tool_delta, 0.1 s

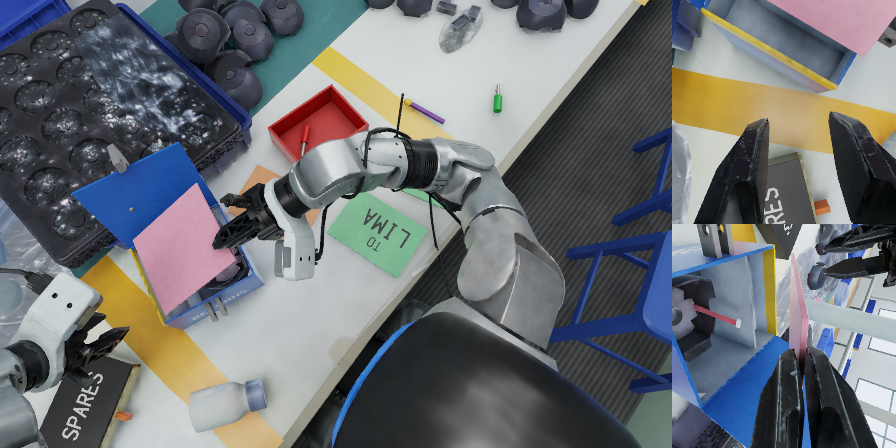R -142 510 139, -80 48 -36, -42 -88 -24, 3. L -284 546 41, 24 88 41, 86 0 -51, 30. Camera 690, 0 95 31, 100 0 0

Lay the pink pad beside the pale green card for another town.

R497500499500499501497 L497501492501500501501
